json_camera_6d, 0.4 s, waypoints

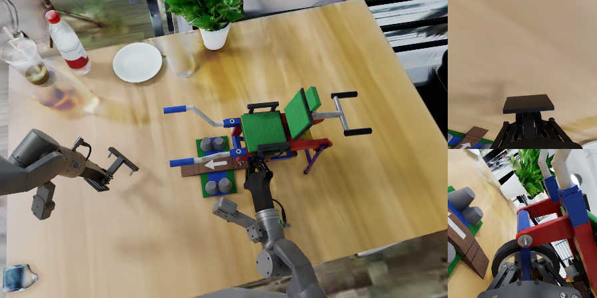R 73 25 876, -18 -89 42, 49 -45 -75, 11. L -295 65 870, 17 22 96, -78 -57 27, 16. Camera 878, 0 -43 -90
{"right": {"position": [0.073, 0.025, 0.876], "rotation": [-0.855, -0.074, -0.513, 0.488, -0.449, -0.749], "gripper": 0.011}, "left": {"position": [-0.295, 0.065, 0.870], "rotation": [-0.605, 0.793, -0.076, -0.778, -0.568, 0.268], "gripper": 0.016}}

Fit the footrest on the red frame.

{"right": {"position": [0.073, 0.025, 0.876], "rotation": [-0.856, -0.075, -0.512, 0.488, -0.448, -0.749], "gripper": 0.000}, "left": {"position": [-0.237, 0.013, 0.743], "rotation": [-0.630, 0.712, 0.310, -0.581, -0.697, 0.420], "gripper": 0.000}}
